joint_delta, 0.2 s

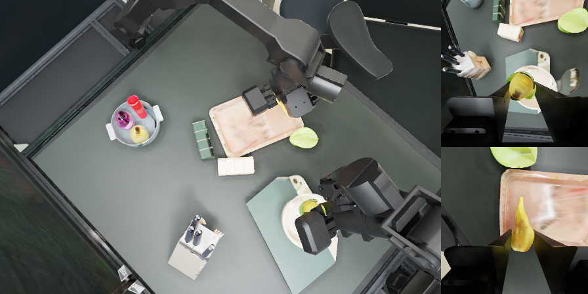R joints 25 126 106 -68 -3 35, -135 -58 53, -6 1 -100, 95 -31 -6, 28. L joints -7 78 69 -61 -16 25, 41 169 162, 27 -33 -91, -86 34 -38, 33. Camera 150 24 756, -12 -13 -98, -70 72 -1

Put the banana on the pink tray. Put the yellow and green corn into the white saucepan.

R500500500500500500472 L500500500500500500467
